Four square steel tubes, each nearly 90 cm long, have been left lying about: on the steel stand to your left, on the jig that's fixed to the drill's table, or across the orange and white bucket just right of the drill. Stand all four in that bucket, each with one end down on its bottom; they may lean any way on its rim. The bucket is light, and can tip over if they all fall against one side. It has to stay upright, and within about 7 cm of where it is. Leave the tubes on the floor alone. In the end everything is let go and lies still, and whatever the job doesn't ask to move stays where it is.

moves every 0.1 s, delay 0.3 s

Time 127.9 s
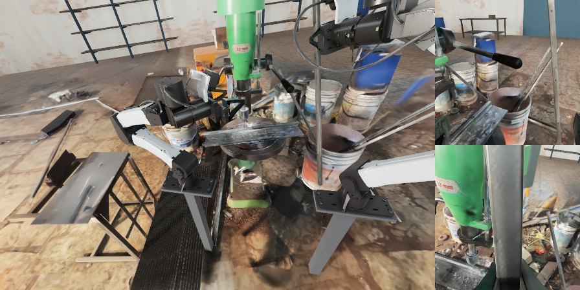C538 R565527401472520594594487531013 L505557385586500551551500414094

R513488532506499495490 L499500501
R513487532506499496490
R513487530507499496490
R514486530508499496490
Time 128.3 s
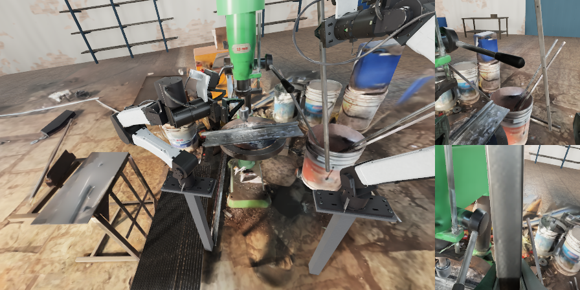C538 R572526414480518596595481524013 L505558386585501552552501414094

R515487531507499496490
R516489531506499496490
R516492532506498496490
R516492532507498497490
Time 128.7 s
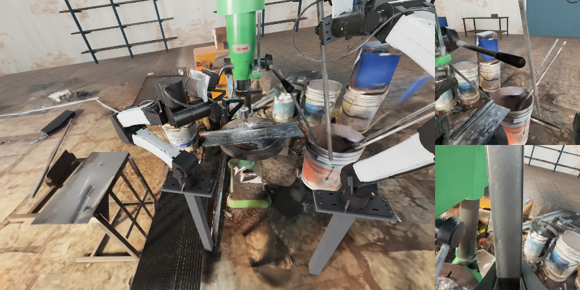C538 R578526427483515597595476520013 L505558386585501552552501415094

R515492531507498497490
R514496530506498497490
R514499530505498497490
R514500530505498497490
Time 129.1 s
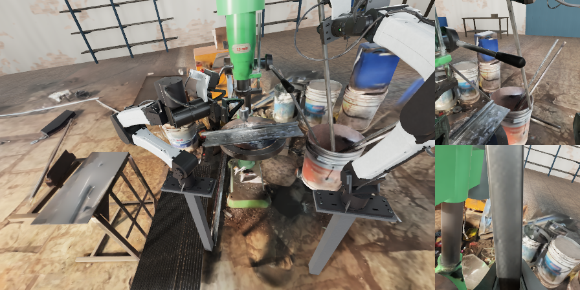C538 R585528440485513598595473518013 L505558386585501552552501415094

R513504529504497497490
R511506528503497497490
R510507527503497498490
R509510526502497498490
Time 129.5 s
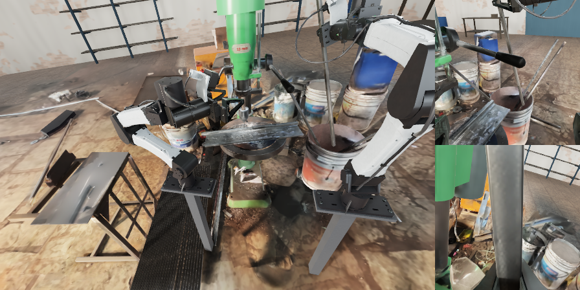C538 R591533452485512598594471518013 L505558386585501552552501415094

R508512525502498499490
R508513524501498499490
R507516523501498499490
R507520522500498500490
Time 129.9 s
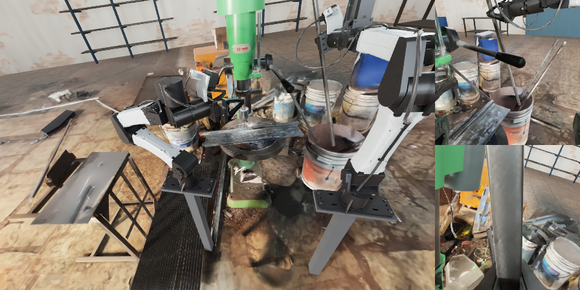C538 R595542462484515598594471520013 L505558386585501552552501415094

R507520521500498500490
R506524519499498500490
R506527518498498500490
R506529517498498500490
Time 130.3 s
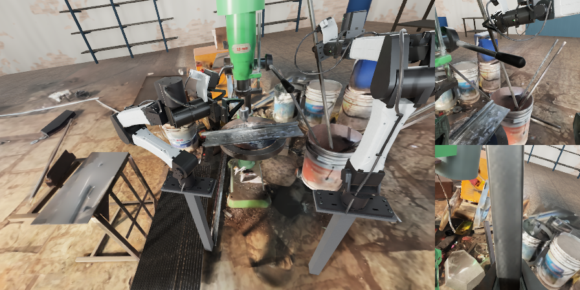C538 R598552471483518597593472522013 L505558386585501552552501415094

R506532516497498500490
R506535516497499500490
R506537515496499500490
R505539513496498499490
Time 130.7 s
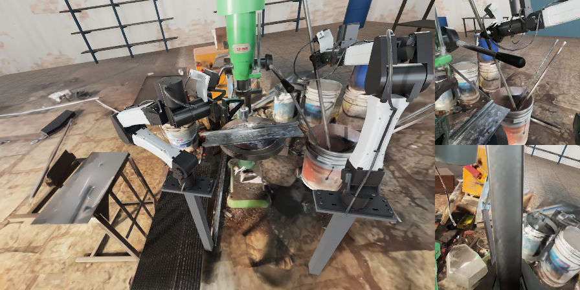C538 R600563477481521596593474524013 L505558386585501552552501415094

R505541511495498499490
R505541511496498499490
R504542509496498499490
R504544508495498499490
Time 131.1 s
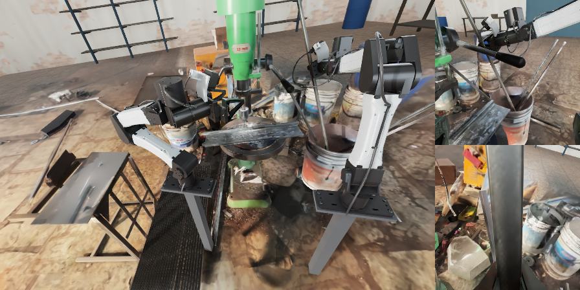C538 R601575483481526594593475526013 L505558386585501552552501415094

R504546507495498499490
R504547507495497498490
R504547506495497498490
R504546505495497498490
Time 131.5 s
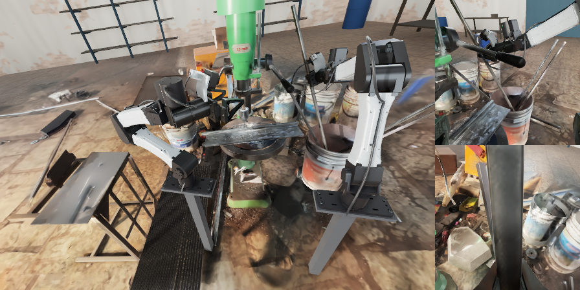C538 R603588487480531593593476528013 L505558386585501552552501415094

R503543506497497498490
R502542506498497498490
R501541506498497498490
R501539505498497498490
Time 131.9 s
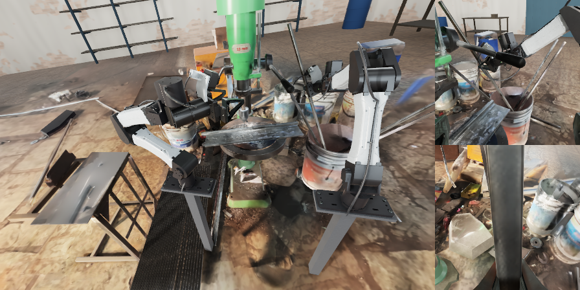C538 R604604489479537590592476531013 L505558386585501552552501415094

R500534505498497498490
R500525505500498498490
R500516506502498498490
R500508507503498498490
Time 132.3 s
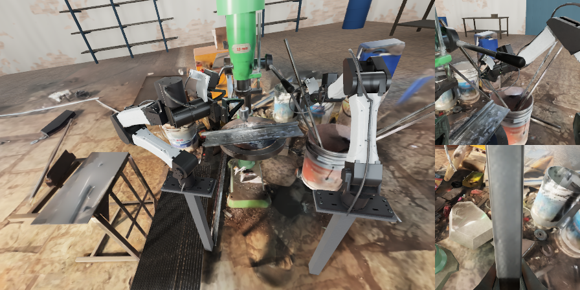C538 R604619491478542588591476534013 L505558386585501552552501415094

R500505507502498498490
R499503507502498499490
R499500507503498499490
R499499507504498499490
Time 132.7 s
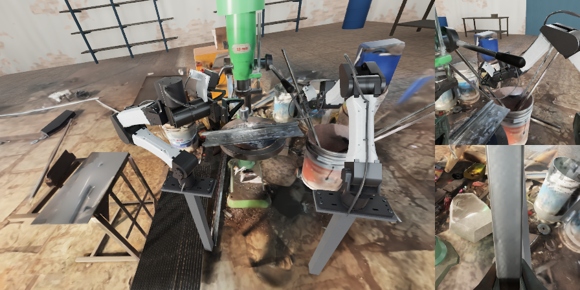C538 R604628491477544587590476536013 L505558386585501552552501415094

R498499507504498499490
R498500506503498499490
R498499506503498499490
R498496506503498499490
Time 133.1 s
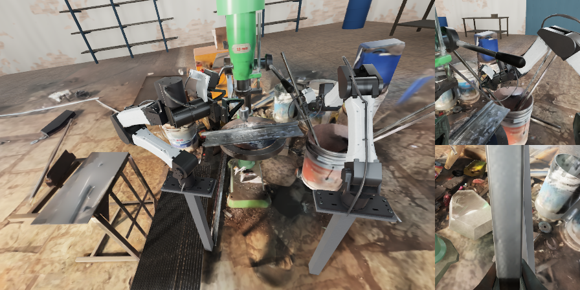C538 R604632492477544587590476536013 L505558386585501552552501415094

R498493506503498499490
R498491506503499499490
R499491505503499500490
R499492505503499500490
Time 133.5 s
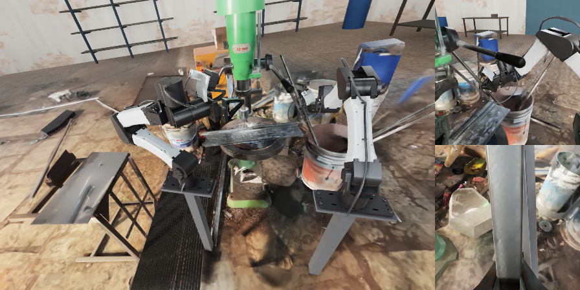C538 R605634492477545586590475536013 L505558386585501552552501415094

R499492505503499500490
R499492504
R499495503
R499498501
hold
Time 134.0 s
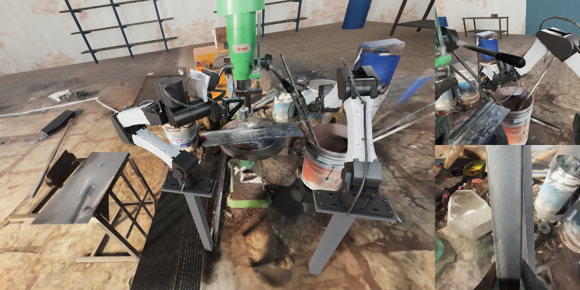C538 R605633493477544587590474536013 L505558386585501552552501415094

hold
hold
hold
R502512500499500499490
